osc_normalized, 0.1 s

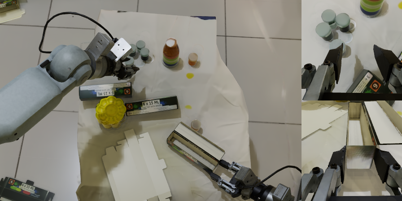R 434 -178 -10, 52 79 -32, 84 -55 -1, 36. L 707 71 82, 47 -42 -77, -70 -71 -4, 43. Camera 125 -22 1113, 41 3 -91, 7 -100 0

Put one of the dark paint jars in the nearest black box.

[-0.002, -0.002, -0.009, 0.000, 0.000, 0.000, 0.29, 0.021, 0.021, -0.020, -0.002, 0.019, 0.042, 0.09]
